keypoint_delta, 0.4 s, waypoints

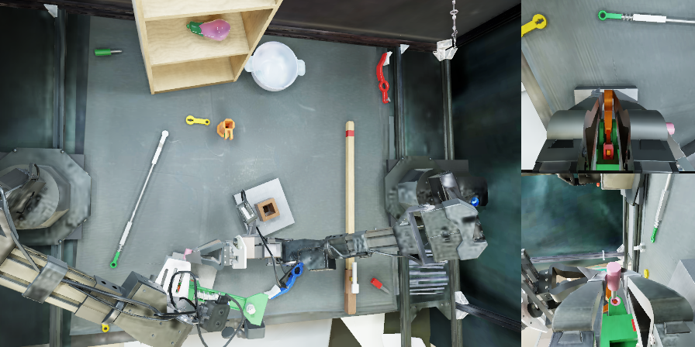R 46 747 -123, -100 5 3, 5 100 -1, 12. L -22 731 -172, -12 99 6, 27 -2 96, 8. Camera 850, 25 96 7, 97 -26 0

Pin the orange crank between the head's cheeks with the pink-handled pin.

R498502497501512499500488500 L500500500497501493502500508
